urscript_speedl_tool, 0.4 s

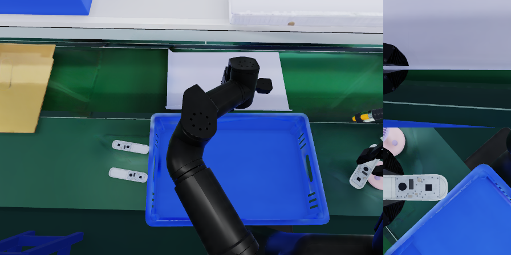R 495 615 109, 0 100 0, -75 0 66, 34. L 157 850 393, 0 100 -5, -1 -5 -100, 4. Camera 869, 0 94 34, 100 0 0

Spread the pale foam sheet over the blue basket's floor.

speedl(in_tool([0.000, 0.000, 0.000, 0.00, 0.00, 0.00]), a=5) # right
rq_move(194) # right
speedl(in_tool([-0.004, 0.010, -0.124, 0.07, -0.01, 0.01]), a=5) # left
rq_move(255) # left
